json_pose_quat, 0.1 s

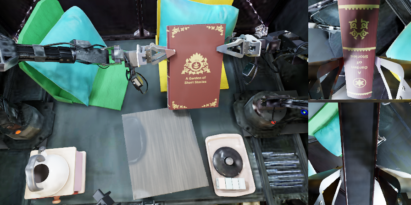R 150 -251 261, -5 100 -6, -72 0 70, 51. L 145 -98 261, 1 -100 2, 72 0 -69, 51. Camera -255 -24 793, 39 -2 -92, -5 -100 0
{"right": {"position": [0.150, -0.251, 0.261], "rotation": [0.249, -0.300, 0.662, 0.640], "gripper": 0.051}, "left": {"position": [0.145, -0.098, 0.261], "rotation": [0.285, 0.272, 0.647, -0.653], "gripper": 0.051}}

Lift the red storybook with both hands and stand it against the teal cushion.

{"right": {"position": [0.183, -0.271, 0.271], "rotation": [0.323, -0.355, 0.632, 0.608], "gripper": 0.011}, "left": {"position": [0.177, -0.120, 0.279], "rotation": [0.352, 0.332, 0.608, -0.630], "gripper": 0.009}}
